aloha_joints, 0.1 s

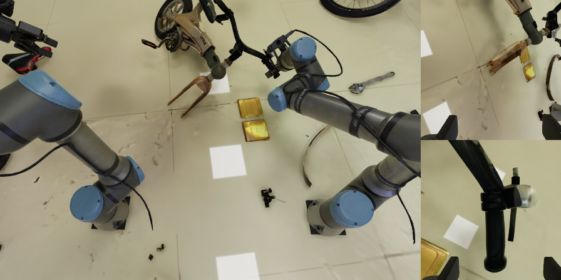R joints -54 -98 -112 -32 72 -7, 622 -268 216, 57 1 -82, 51 -79 34, 88. L joints -42 -100 -66 -137 59 67, 479 577 438, 10 -70 -71, -19 -71 68, 88. Camera -142 8 1001, 44 2 -90, 2 -100 -2
[-0.731, -1.746, -1.147, -2.391, 1.028, 1.164, 1.00, -0.937, -1.713, -1.947, -0.564, 1.252, -0.114, 1.00]

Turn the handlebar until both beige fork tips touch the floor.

[-0.731, -1.746, -1.147, -2.391, 1.028, 1.164, 1.00, -0.936, -1.719, -1.942, -0.560, 1.251, -0.113, 1.00]
